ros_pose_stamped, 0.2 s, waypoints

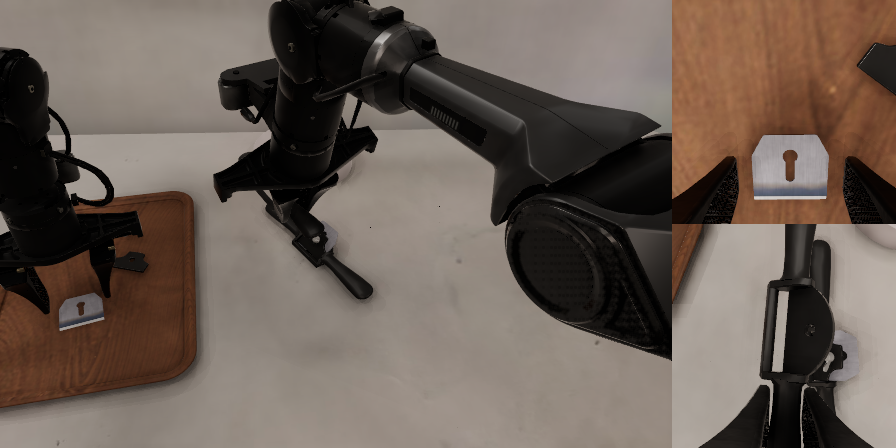R 469 22 102, 29 16 -95, 49 -87 1, 16. L 413 251 31, 4 2 -100, 36 -93 0, 54. Camera -5 -20 468, 77 -1 -64, -1 -100 0
right_pose: {position: {x: 0.4691, y: 0.0219, z: 0.1017}, orientation: {x: -0.954, y: -0.252, z: -0.161, w: 0.039}}
right_gripper: {position: 0.0164}
left_pose: {position: {x: 0.4130, y: 0.2508, z: 0.0313}, orientation: {x: -0.983, y: -0.183, z: -0.021, w: 0.004}}
left_gripper: {position: 0.0537}

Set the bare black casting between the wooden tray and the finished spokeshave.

right_pose: {position: {x: 0.4721, y: 0.0660, z: 0.0759}, orientation: {x: -0.956, y: -0.196, z: -0.213, w: 0.046}}
right_gripper: {position: 0.0098}
left_pose: {position: {x: 0.4121, y: 0.2508, z: 0.0313}, orientation: {x: -0.984, y: -0.178, z: -0.019, w: 0.003}}
left_gripper: {position: 0.0541}
